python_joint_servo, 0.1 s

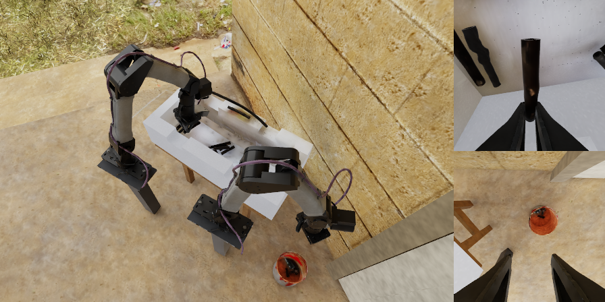R joints -70 104 49 -28 -4 -32, 114 -496 446, 11 -11 -99, -62 -79 2, 43. L joints -20 110 63 -55 4 -4, 252 106 467, -22 0 -97, -27 -96 6, 10. Camera -252 -374 1401, 45 26 -85, 50 -87 0
right.servo_j([-1.225, 1.809, 0.862, -0.486, -0.064, -0.559])
right.gripper.move(0.043)
left.servo_j([-0.344, 1.923, 1.105, -0.963, 0.074, -0.062])
left.gripper.move(0.010)

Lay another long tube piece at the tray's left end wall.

right.servo_j([-1.163, 1.700, 0.889, -0.645, -0.093, -0.607])
right.gripper.move(0.044)
left.servo_j([-0.314, 1.869, 1.102, -0.944, 0.044, -0.100])
left.gripper.move(0.006)
